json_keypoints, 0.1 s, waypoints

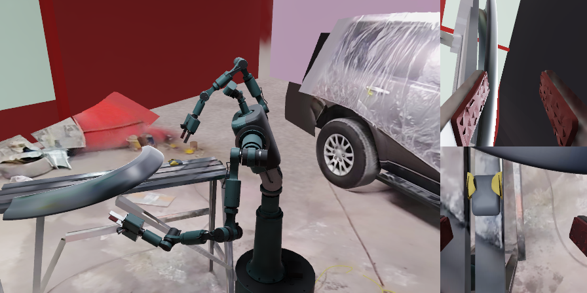R 576 -140 1070, 43 20 -88, 42 -91 0, 82. L 772 479 904, 89 -9 44, -36 44 82, 34. Base. Head -4 55. Camera 143 1703 1706, 11 -93 -34, -99 -12 0
{"right": {"points": [524.6, -163.6, 1176.3, 554.2, -93.3, 1070.5, 597.1, -186.1, 1070.1]}, "left": {"points": [665.0, 490.5, 851.7, 762.4, 491.4, 926.8, 781.9, 467.4, 882.2]}, "base": [0.0, 0.0, 0.000], "head": [-0.070, 0.960]}

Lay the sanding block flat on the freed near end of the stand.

{"right": {"points": [507.9, -120.0, 1161.1, 537.3, -49.2, 1055.6, 580.4, -142.2, 1055.0]}, "left": {"points": [665.4, 490.3, 850.7, 762.0, 491.5, 926.9, 782.1, 467.3, 882.1]}, "head": [-0.067, 0.955]}
